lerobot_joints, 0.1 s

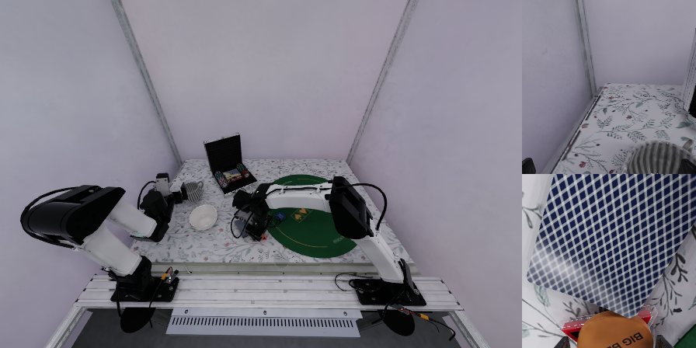R joints 66 133 110 -61 0 6, 196 26 22, 4 7 -100, 86 -51 0, 57. L joints -6 91 11 77 -19 5, 362 423 140, 97 24 -3, 24 -97 -9, 95. Camera -162 2 651, 77 2 -64, 1 -100 -1
{"right_j1.pos": 65.7, "right_j2.pos": 133.4, "right_j3.pos": 109.6, "right_j4.pos": -61.4, "right_j5.pos": 0.1, "right_j6.pos": 6.1, "right_grip.pos": 60, "left_j1.pos": -5.7, "left_j2.pos": 90.8, "left_j3.pos": 11.1, "left_j4.pos": 77.5, "left_j5.pos": -19.4, "left_j6.pos": 4.7, "left_grip.pos": 100}

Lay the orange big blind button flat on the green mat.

{"right_j1.pos": 65.6, "right_j2.pos": 133.1, "right_j3.pos": 110.2, "right_j4.pos": -62.9, "right_j5.pos": -0.1, "right_j6.pos": 6.0, "right_grip.pos": 38, "left_j1.pos": -5.7, "left_j2.pos": 90.8, "left_j3.pos": 11.1, "left_j4.pos": 77.5, "left_j5.pos": -19.4, "left_j6.pos": 4.7, "left_grip.pos": 100}
